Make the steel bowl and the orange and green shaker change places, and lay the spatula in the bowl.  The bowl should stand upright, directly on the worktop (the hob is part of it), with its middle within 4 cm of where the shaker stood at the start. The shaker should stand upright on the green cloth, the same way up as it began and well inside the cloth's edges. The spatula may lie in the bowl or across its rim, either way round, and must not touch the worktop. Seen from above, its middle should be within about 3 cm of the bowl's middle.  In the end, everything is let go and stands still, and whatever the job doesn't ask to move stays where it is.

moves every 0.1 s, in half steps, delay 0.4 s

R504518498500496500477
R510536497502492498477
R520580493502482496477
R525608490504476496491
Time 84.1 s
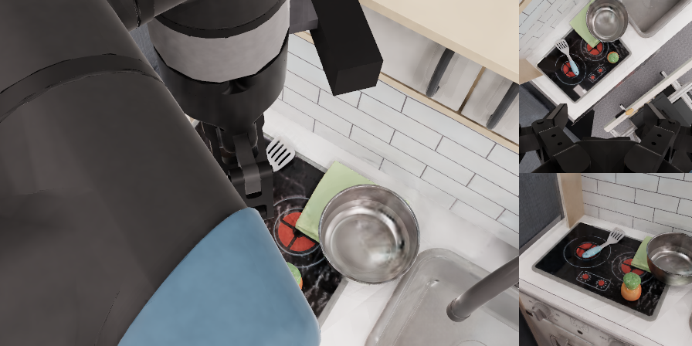C566 R496617304500600499526499404085

R531638488504470496500
R533646488504468494500
R533654486504466494500
R531654486504468494500
R527644486502474498500
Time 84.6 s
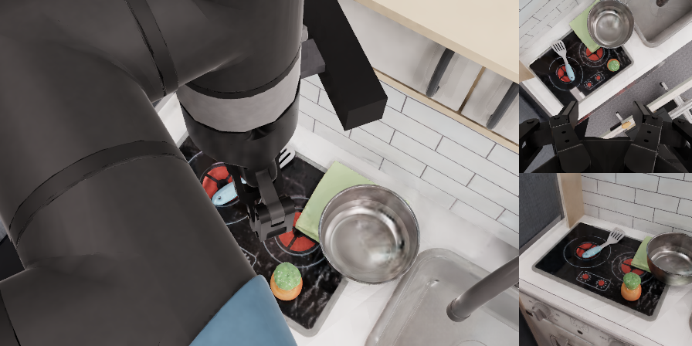C566 R502637302504600502541500409062

R521636488502480498500
R513600491500490500500
R506574494
R500534496
R496518496
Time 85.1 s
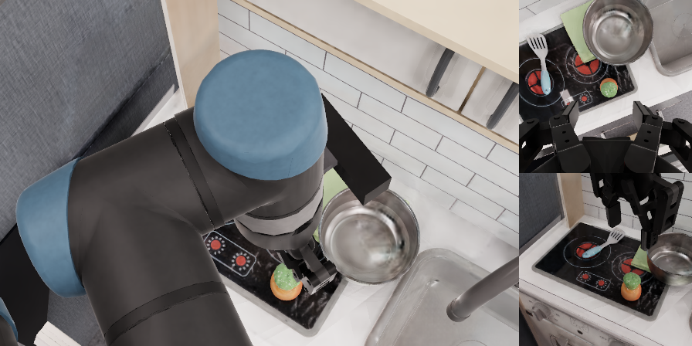C566 R509666300507600505558500419062

R496504496
R496504496
R496504498
R496504498
R496504498
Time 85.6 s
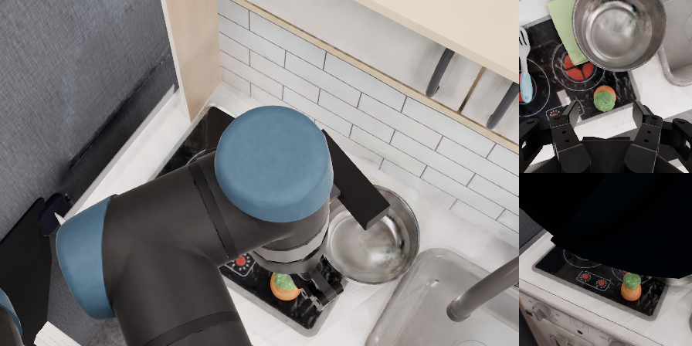C566 R509675299507600505560500420062

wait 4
R498514500500498500493
R498528500500498500493
R496548498500500500493
R496558498
R496560498
R498554500
R498540502
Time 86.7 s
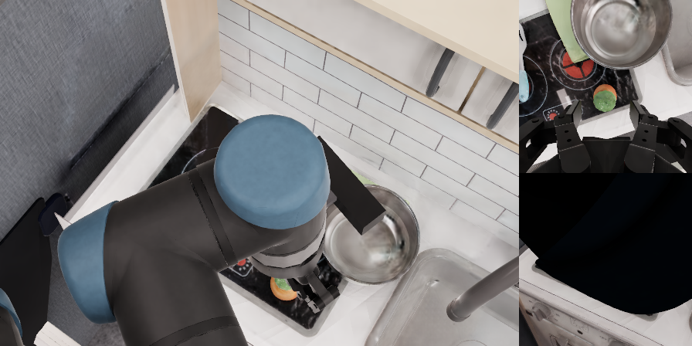C566 R509679299507600505560500420055

R500532502
R500518500
R500508500
hold
hold
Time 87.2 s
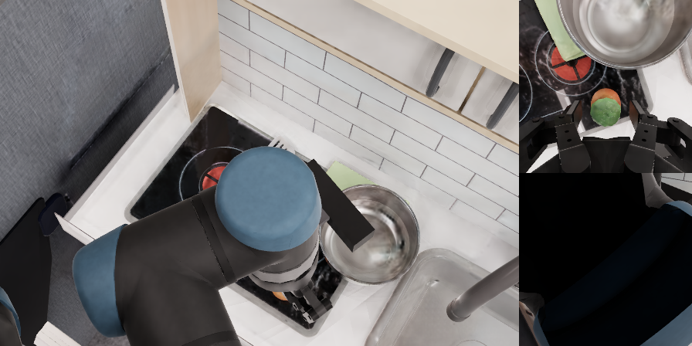C566 R509690299507600505560500420055

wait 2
R502500500500500500460
R500500500500500500460
R500498500500500500460
R500498500500500500460
R500484500500500500466
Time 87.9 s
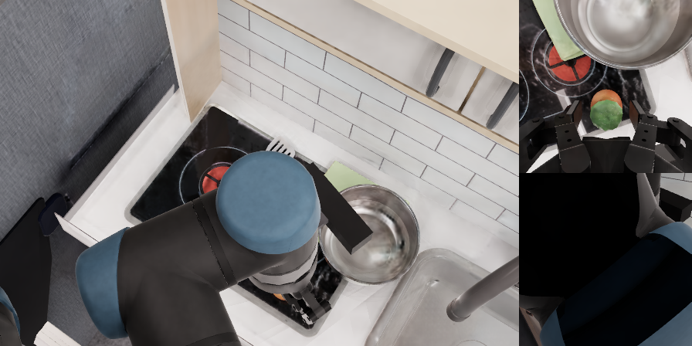C566 R508691299507600505560500420048

R500474500500500500466
R485448515500496500466
R466436529500494500490
R428450559500488500490
R403478577500484498490
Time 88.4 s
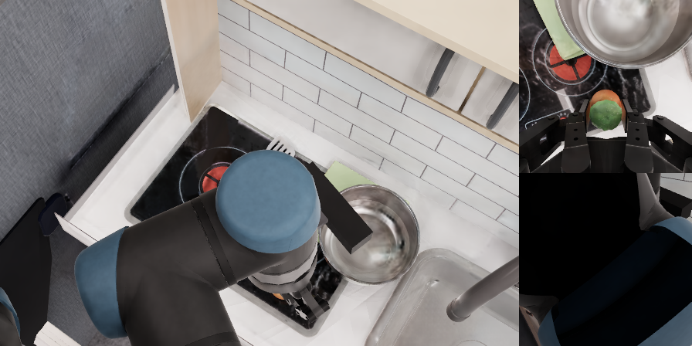C566 R508688299507600505560500420034

R384500593500480500490
R384500593500480500490
R398512582500486500490
R411524571500490498490
R441530546
